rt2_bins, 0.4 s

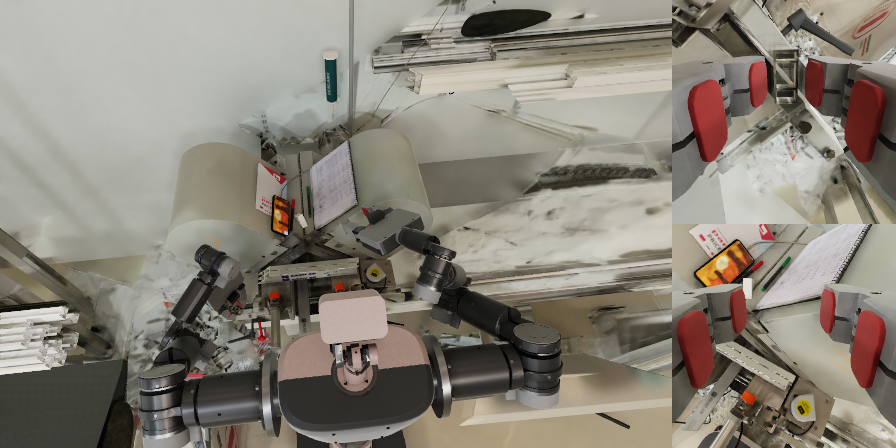R 517 -70 390, 70 37 -62, 47 -88 0, 71. L 425 382 -9, 0 0 -100, -75 67 0, 38. Camera -197 33 1428, 56 -3 -83, -10 -99 -3

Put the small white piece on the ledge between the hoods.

0 128 128 128 128 128 128 85 128 128 127 128 128 128 163
